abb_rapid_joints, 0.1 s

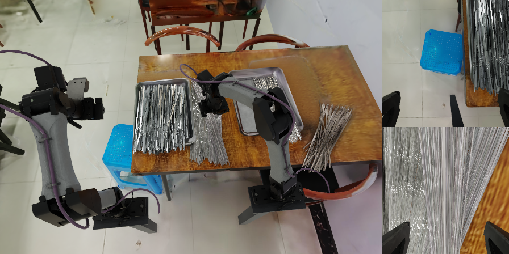R joints 31 121 94 -57 3 22, 370 -100 75, 11 1 -99, 14 -99 0, 68. L joints 12 74 91 -80 7 12, 273 347 320, 48 -2 -88, -4 -100 0, 90. Camera -168 30 956, 48 -3 -88, -9 -100 -2
T_ROB_R: MoveAbsJ [30.9,120.6,93.6,-57.0,2.8,22.3], vmax, fine, tool0;
T_ROB_R: g_MoveTo 67.9;
T_ROB_L: MoveAbsJ [11.7,73.6,91.3,-79.6,6.8,12.2], vmax, fine, tool0;
T_ROB_L: g_MoveTo 89.6;

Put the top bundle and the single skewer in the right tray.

T_ROB_R: MoveAbsJ [31.4,121.6,91.7,-53.4,4.2,23.6], vmax, fine, tool0;
T_ROB_R: g_MoveTo 68.1;
